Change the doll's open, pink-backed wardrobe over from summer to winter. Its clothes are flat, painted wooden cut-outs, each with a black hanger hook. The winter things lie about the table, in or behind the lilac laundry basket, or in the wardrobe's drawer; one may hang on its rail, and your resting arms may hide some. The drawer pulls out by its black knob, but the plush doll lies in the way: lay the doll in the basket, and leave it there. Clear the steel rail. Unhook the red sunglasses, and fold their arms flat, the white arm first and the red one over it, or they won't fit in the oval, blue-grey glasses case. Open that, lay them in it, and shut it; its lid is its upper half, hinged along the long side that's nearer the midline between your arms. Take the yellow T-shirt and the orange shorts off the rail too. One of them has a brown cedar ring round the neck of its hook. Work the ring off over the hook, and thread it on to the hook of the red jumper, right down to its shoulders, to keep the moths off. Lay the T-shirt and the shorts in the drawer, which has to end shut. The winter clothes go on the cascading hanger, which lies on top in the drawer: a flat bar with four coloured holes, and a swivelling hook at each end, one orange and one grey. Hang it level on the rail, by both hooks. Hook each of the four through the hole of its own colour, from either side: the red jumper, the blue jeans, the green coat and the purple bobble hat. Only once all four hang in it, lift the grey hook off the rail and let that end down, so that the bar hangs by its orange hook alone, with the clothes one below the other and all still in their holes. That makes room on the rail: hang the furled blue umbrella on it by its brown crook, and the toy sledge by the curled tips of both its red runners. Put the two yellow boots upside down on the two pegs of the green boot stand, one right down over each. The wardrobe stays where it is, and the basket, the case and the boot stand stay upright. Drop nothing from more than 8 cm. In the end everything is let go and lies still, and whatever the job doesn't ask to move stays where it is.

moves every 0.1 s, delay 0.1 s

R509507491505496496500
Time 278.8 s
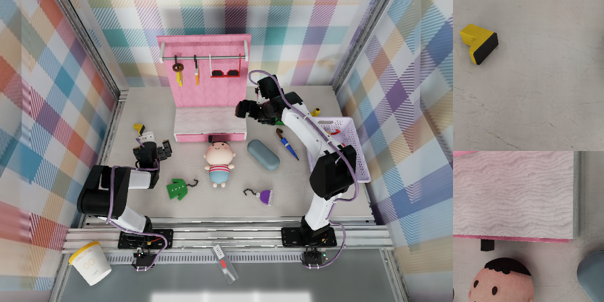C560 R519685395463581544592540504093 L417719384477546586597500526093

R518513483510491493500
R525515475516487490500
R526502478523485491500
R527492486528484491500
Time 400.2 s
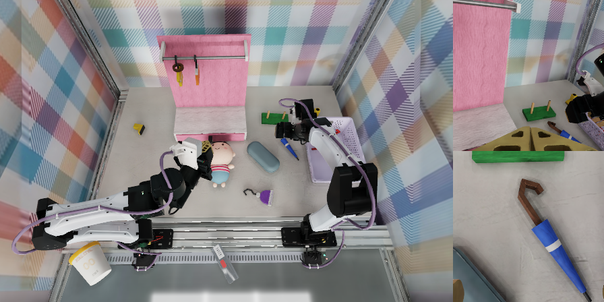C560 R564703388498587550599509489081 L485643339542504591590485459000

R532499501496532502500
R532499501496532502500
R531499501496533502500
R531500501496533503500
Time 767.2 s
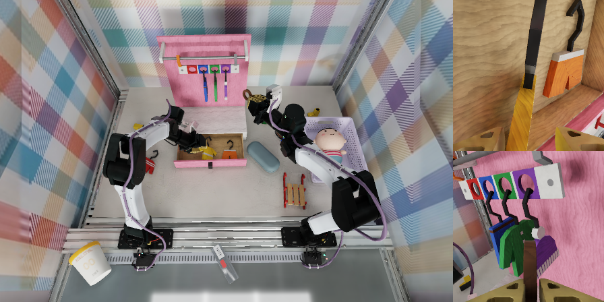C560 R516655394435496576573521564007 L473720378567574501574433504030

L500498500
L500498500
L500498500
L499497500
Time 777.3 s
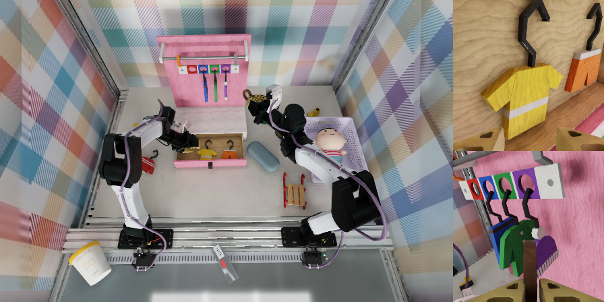C560 R516654394435496576573521564007 L463721378565576502576435502030

L483446496
L476445495504505504500
L467456490508508510500
L470480484504507511500
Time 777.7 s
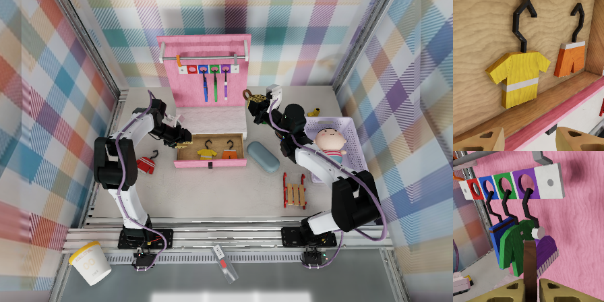C560 R516654394435496576573521564007 L457709378564577504577436499030

L465499480503508516500
L461506482505509519500
L466505486505507516500
L462507484506508517500
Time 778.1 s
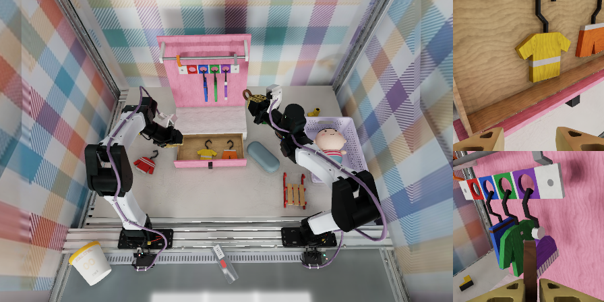C560 R516654394435496576573521564007 L448706374553585505584448489030

L459510483506509519500
L466510485504507516500
L462509485505508518540
L459509485507509520540
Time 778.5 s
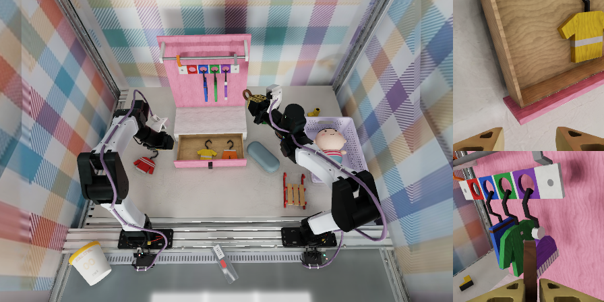C560 R516654394435496576573521564007 L438707370540591508590462479039

L465509487506507517525
L462508489508507518506
L459508491509509520500
L464508494508507517500
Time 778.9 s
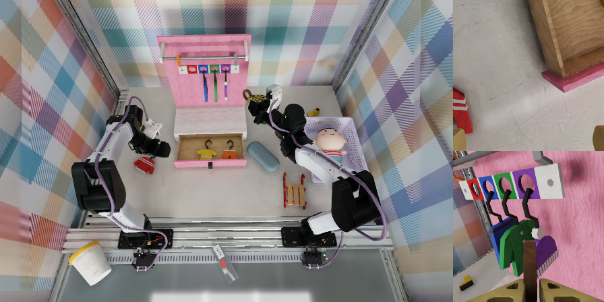C560 R516654394435496576573521564007 L428709365526596511593478471074

L461507495509508518500
L458507496511509520500
L464507496509507517500
L462505497509507518500
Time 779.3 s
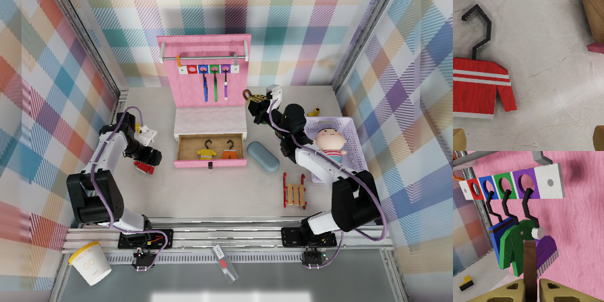C560 R516654394435496576573521564006 L417711360512598517592495462074

L462505499510508518500
L462506498509507518500
L470511500504506514500
L479513506501504509500
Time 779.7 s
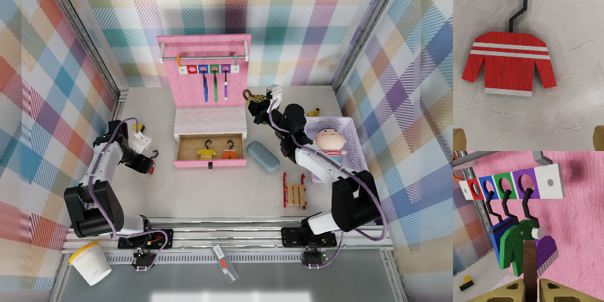C560 R516654394435496576573521564006 L408713356500597523589510456074

L485517507498503506500
L487520504496501504500
L489521502495500503500
L490519501496500503500
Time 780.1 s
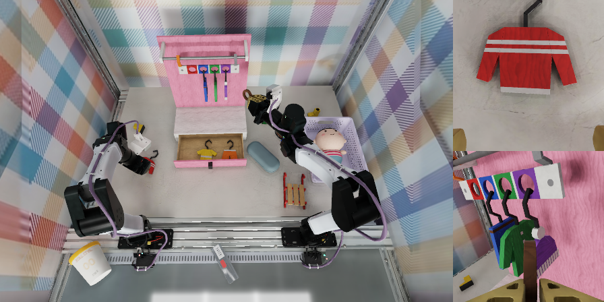C560 R516654394435496576573521564007 L405716357496597522586514452074

L490518502496500503500
L490518501496499502500
L490519501495499502500
L492516501496499502500
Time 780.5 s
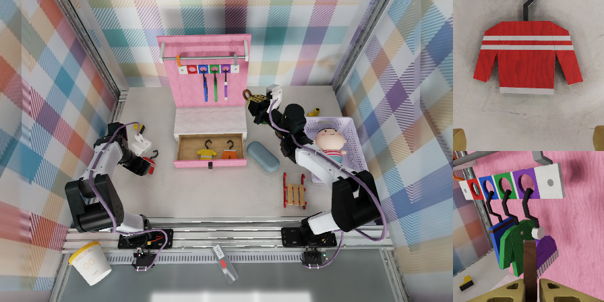C560 R516654394435496576573521564007 L404718357496598520586514451074

L493513501497499502500
L494511501498498502500
L494511501498498502500
L494511500498498502500
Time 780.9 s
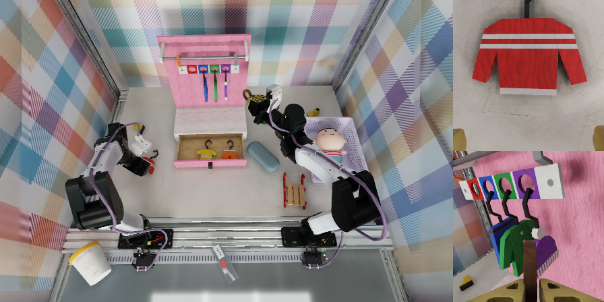C560 R516654394435496576573521564006 L403719357496598519586514450074

L494510500498498502500
L494510500498498501500
L494509501498498501500
L495509501498498501500
L495509501
L495509501
L495509501
L495509501
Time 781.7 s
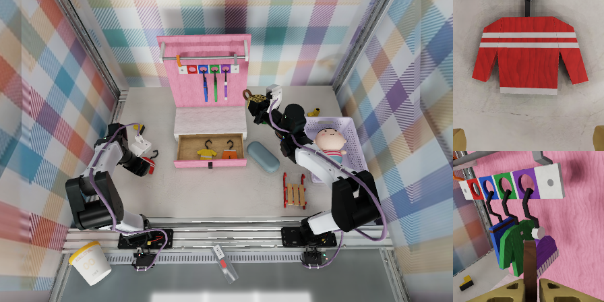C560 R516654394435496576573521564007 L403719357495598519586514450074

L495508500
L496506500
L498503500
L499502500
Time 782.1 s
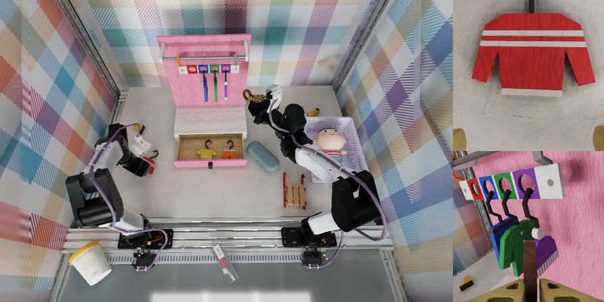C560 R516654394435496576573521564006 L402721357495598518586514451074

L499502500
L499502499
L499502499
L499502499
L499502499
L499502499
L500502499
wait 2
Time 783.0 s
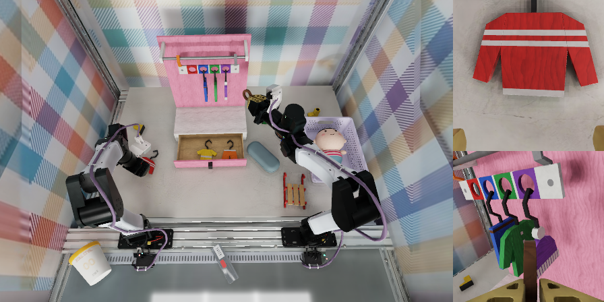C560 R516654394435496576573521564006 L402721357494598518586514451074

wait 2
L500510499496500499500
L500518499493499498500
L500521499492499497500
L500516500494499498500
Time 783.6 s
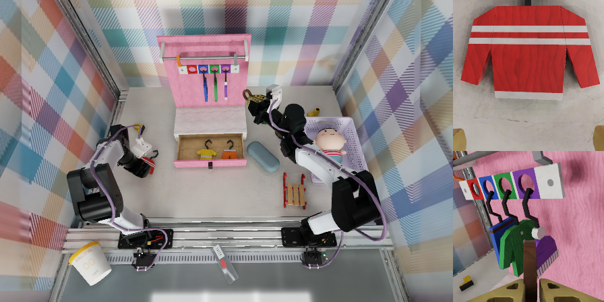C560 R516654394435496576573521564007 L402726356496599512586510450074

L499510503496499498500
L499503504
L499503505498499499500
L499501506
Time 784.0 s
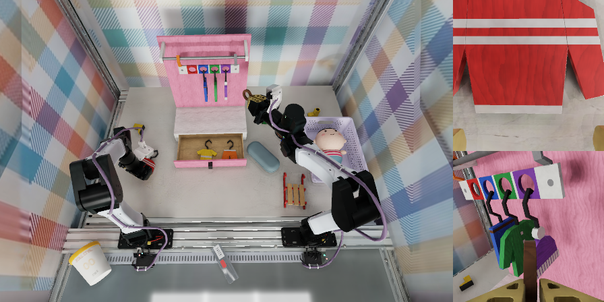C560 R516654394435496576573521564007 L402731355497600506586505450074

L498502507499499499500
L498502508499499499500
L498502508498499499500
L498502509
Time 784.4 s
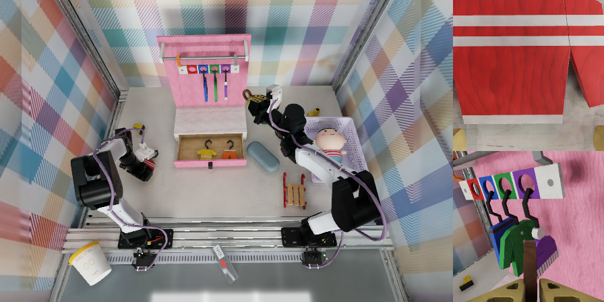C560 R516654394435496576573521564006 L402734355498600501587502450074

L498499509500499499500
L499497508
L499496508
L499496508
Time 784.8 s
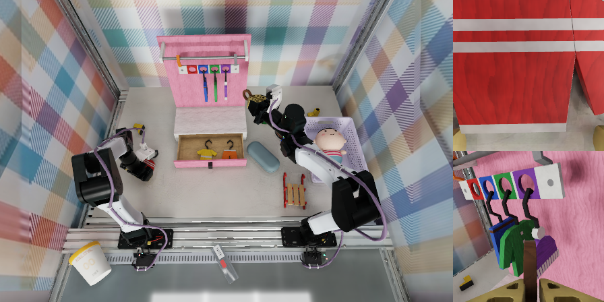C560 R516654394435496576573521564007 L402735355499600500587501450074

L499496508
L499496508
L499496508
L499496507
L500497504
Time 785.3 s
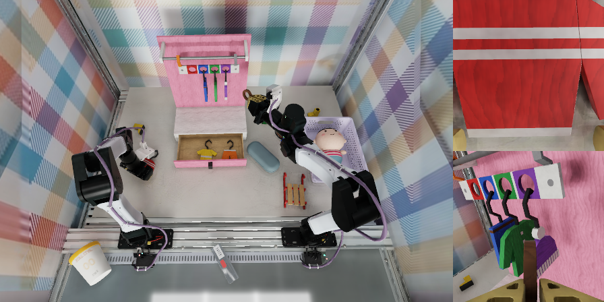C560 R516654394435496576573521564007 L402735357499600501587502450074

L500498501
hold
hold
hold
L502499500
L502499500
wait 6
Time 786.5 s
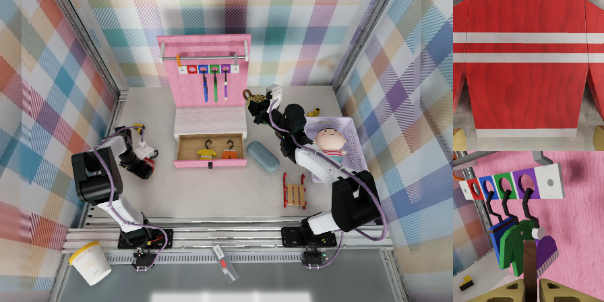C560 R516654394435496576573521564007 L402734357499600501587502451074

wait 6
L500501499
L500503499498500500500
L500503499
L500503499
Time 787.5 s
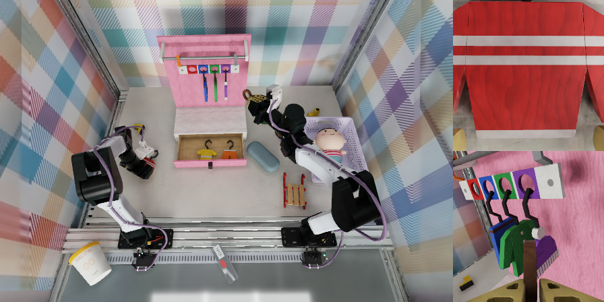C560 R516654394435496576573521564007 L402734357499600501587501451074

L501503497498501500460
L501503497498501500460
L501503497498501500460
L500503497498500500460
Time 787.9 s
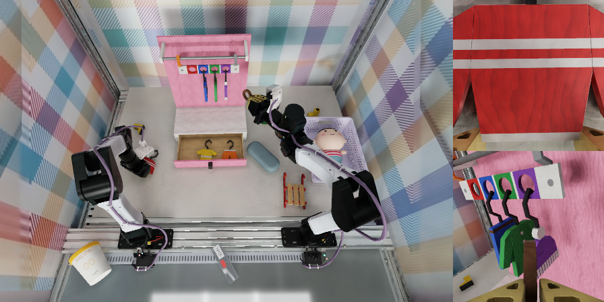C560 R516654394435496576573521564007 L402735358499600501587501451051

L500502497498500500460
L500502497498501500460
L501502497
L501502497
L501502497
L500502497
L500502497
L500502497
L501502497
L501502497
L500502497
L500502497
L500502497
L500502497
L500502497
L500502497
L500502497
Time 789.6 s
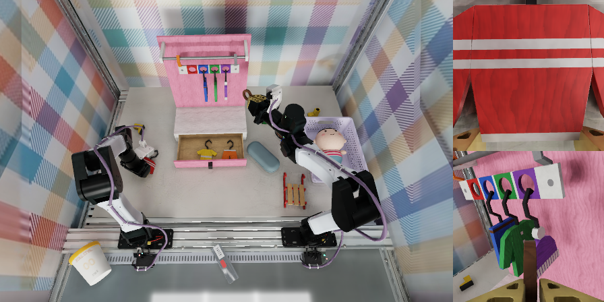C560 R516654394435496576573521565007 L402734358499600501587501451051

L500502497
L500502498
L501502498
R501499501 L501487498
R503499502500501500500 L500473498
R503499502 L504459497501501498490
R502499502 L508450500505502496490
R502499502 L512445499507504495490
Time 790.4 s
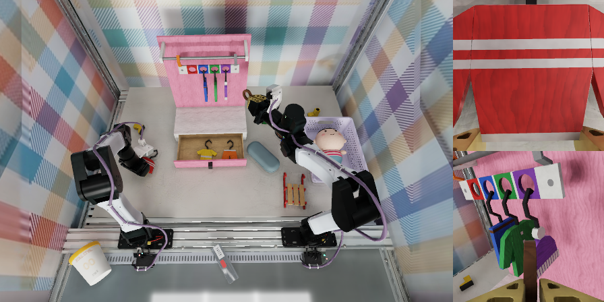C560 R516654394435496576573521565006 L402728356501600497587498451051

R502499502 L524448497511507489490
R502499502 L534455495513510483490
R502499502 L542462492514512479490
R502499502 L547465492515513477490
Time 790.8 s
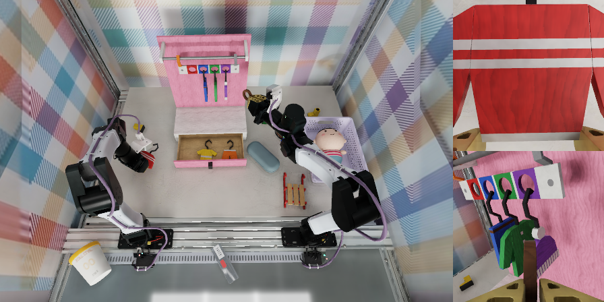C560 R516654394435496576573521565007 L409716356512599505583492445051

R502499502 L550468492515514476490
R502499502 L552471490515515475490
R502499502 L553472489516515475490
L554471489517515475490
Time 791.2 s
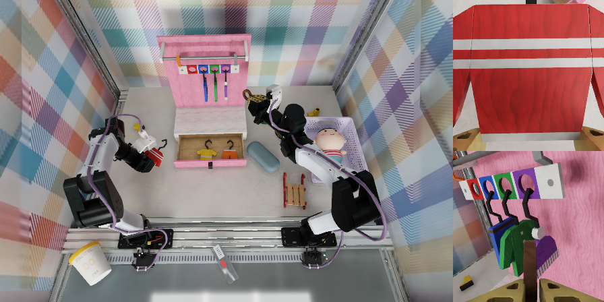C560 R516654394435496576573521565007 L421709354534593513574482435051

L541476493514511481490
R494499488500493500500 L541476494515511481490
R487499474500485499500 L543476493516511480490
R487500475500485499500 L536480494515509483490
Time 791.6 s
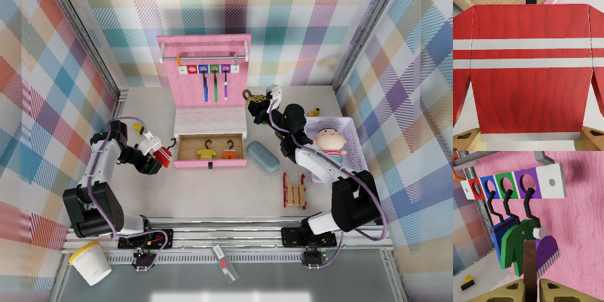C560 R516654393433495574572521566007 L431704351549586516565477427051

R484503467499482499500 L538475497518509482490
R482508463497479498500 L540473500520510480490
R485512469497482497500 L534477501518509484490
R483511465496480497500 L537474500519509482490
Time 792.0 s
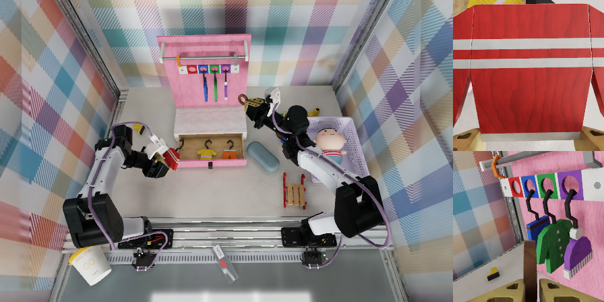C560 R512652385422493563561519577007 L441701348562576518555474420051

R481511460496477497500 L540472499520509480490
R484513467496481497500 L534476499518507482490
R482513463496479497500 L536473499518507480490
R480513459495477496500 L538471500519508478490
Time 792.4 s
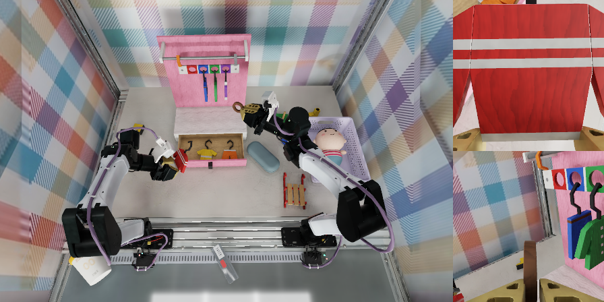C560 R507651377413494548546518587007 L451697346573565520544476414051

R477513452495474496500 L545469497520510475490
R476512448495472496500 L546466496521511473490
R477512448495471496500 L545464497522511471490
R479513449495471496500 L543462497523511471490
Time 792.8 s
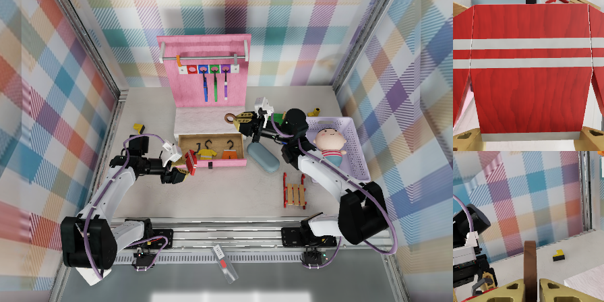C560 R500651364404496526525518595007 L463695343585549518532478408051

R486512463496479496500 L531464500520508477490
R484510469496483497500 L528461500520507478490
R482509475496486497500 L526460500520507478490
R480508477497487497500 L526464495520508479490
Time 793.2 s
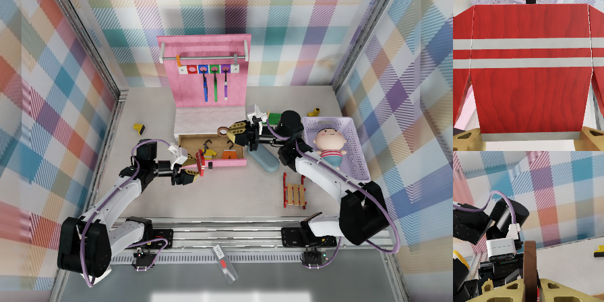C560 R494652352400497504504519598007 L474692342594529516522482404051

R485508485497490497500 L519465496518506483490
R487508494497494497500 L516466497517505484490
R487508499497497497500 L514469496516505486490
R486508500497498497500 L513474494514505487490
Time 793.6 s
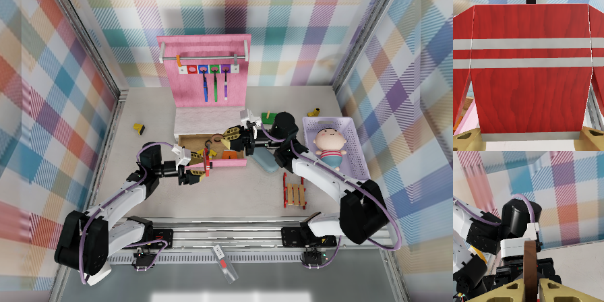C560 R491652348400498497497519598007 L479689341597517514516486402051

R486507501497499497500 L511475494514505488490
R488507503498500498500 L509476493514504488490
R488507504498501498500 L509476493514504489490
R487509505497501497500 L509475492514504489490
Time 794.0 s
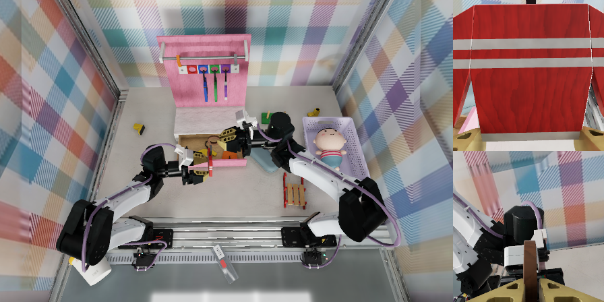C560 R488652346400498494494519598007 L483688341599511511512488402051

R488509505497501497500 L508474493514503489490
R490510506497501497500 L504474494514502490490
R493512506497502497500 L501476495513501492490
R494511506497501497500 L499478495512500493490
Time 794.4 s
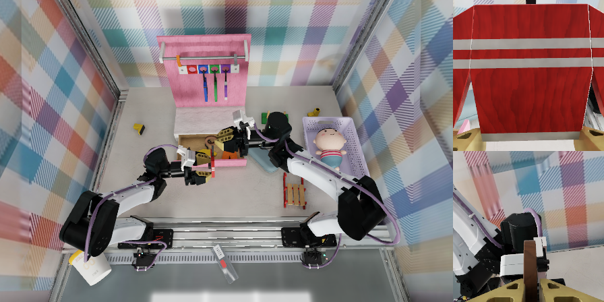C560 R486652346400498495494519598007 L485687340599505508509490401051

R495510505497501497500 L499480495511500494490
R495510504497500497500 L499482495510500495490
R495510504497500497500 L499482495510500495490
R495510504497500497500 L499482495510500495490
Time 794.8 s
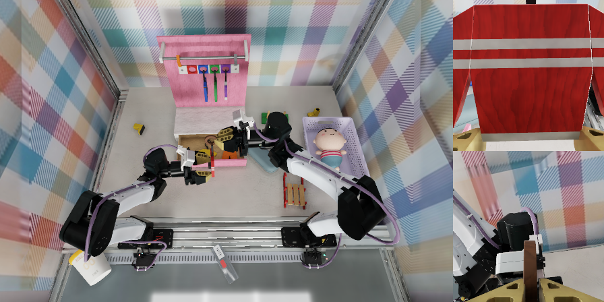C560 R486652347400498495495519598007 L485686340600505509509491401051

R495510504497500497500 L499482495510500495490
R495510504497500497500 L499482495510500495490
R496509503498500497500 L499482495510500495490
R497506501 L499483496509500495490
R498504500 L499484497508500495490
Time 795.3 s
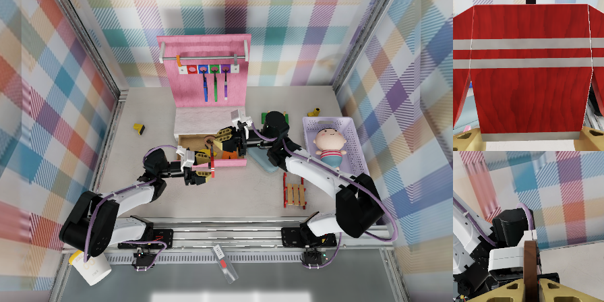C560 R485654347400500495495522597007 L485684339600503508509494401051

L499489498506500497490
R500499502 L499493498504500498490
R500498502 L500495498504500498490
R500498502 L500495498503500498490
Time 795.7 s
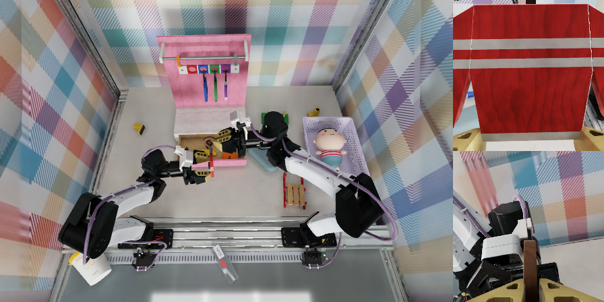C560 R485655347400501494495522597007 L485683339600501509509496400051

R500498501 L500496498503500499490
R500498502 L499496499
R500498502 L499496499
R500498501 L499496499
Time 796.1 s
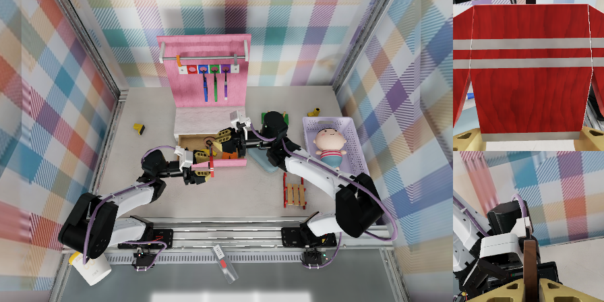C560 R485655347400501494495522597007 L485683339600501508508497400051

R500498501 L500497500
R500498501 L500498500
R500498502 L499498500
R500498501 L500498500
R500497501 L500498500
R500497501 L500498500
R500497502 L500498500
R500498501 L500498500
R500498501 L499498500
R500498501 L500498500
R500498501 L500498500
R501498498 L500498500
R501497495499500501500 L500498500
R502497493 L500498500
R503497491498499501500 L500498500
R504496489 L499498500
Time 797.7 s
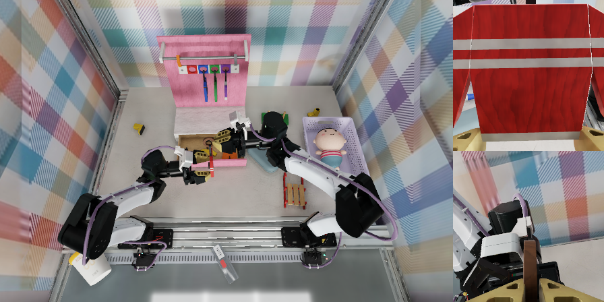C560 R484655346400501493494522597007 L485682339600500508508497400051

R505496487 L499498500
R505495485502499501500
R506497486505499501500
R505500488510499501500
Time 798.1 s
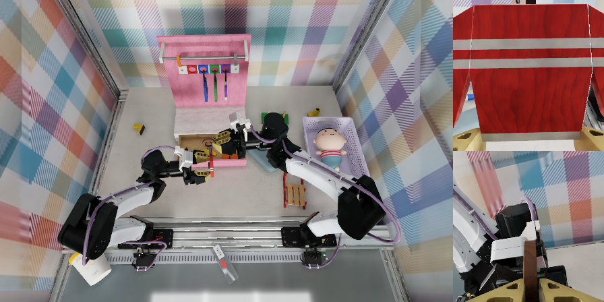C560 R484652344400499492492520598007 L485682339600500508508498400051

R505502489516499502500
R505502489520499502500
R505502488523499503500
R505500489518499502500
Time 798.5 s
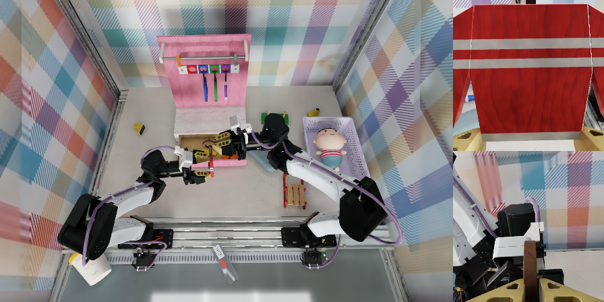C560 R485652343400499491491506599007 L485682339600500508508498400051

R505501491512500501500
R505502493506500501500
R505502494
R505503494
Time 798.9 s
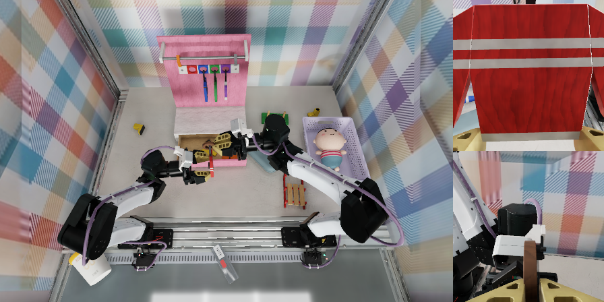C560 R485652342400499491491494599007 L485682339600500508508499400051

R504502494
R504502494
R504502494
R505502494
R504502494
R504500495
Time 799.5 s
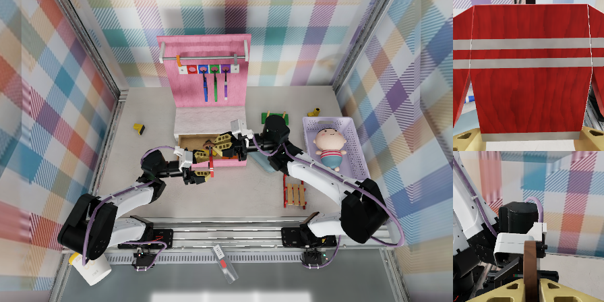C560 R485652341400499491491494599007 L485682339600500508508499400051

R503500496
R503500496
R503500496
R503499496
R503499496
R502499497
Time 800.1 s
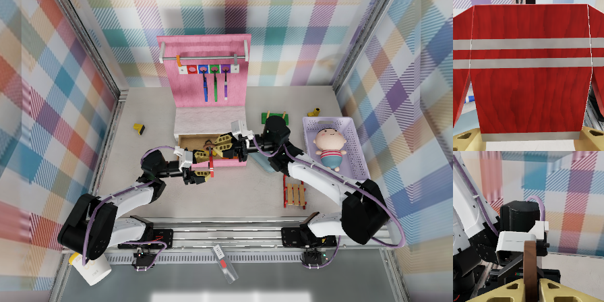C560 R485653341400499491491494599007 L485682339600500508508499400051

R502500498
R502500498
R502500498
R502500498
R502500498
R502500498
R502499498
R502499499
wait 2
